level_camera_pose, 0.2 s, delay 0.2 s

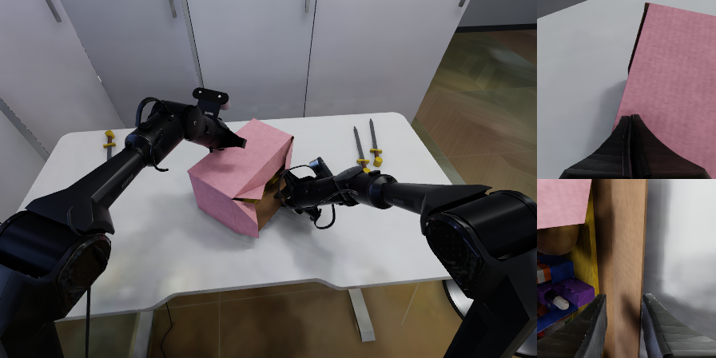R 35 573 429, -57 72 40, 58 70 -42, 24. L -102 450 513, 23 76 61, 94 0 -35, 0. Camera 607, 0 76 65, 100 0 0
R509643357443572540558570458024 L474612378523576561594500465000

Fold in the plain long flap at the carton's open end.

R511640356442571540558570459024
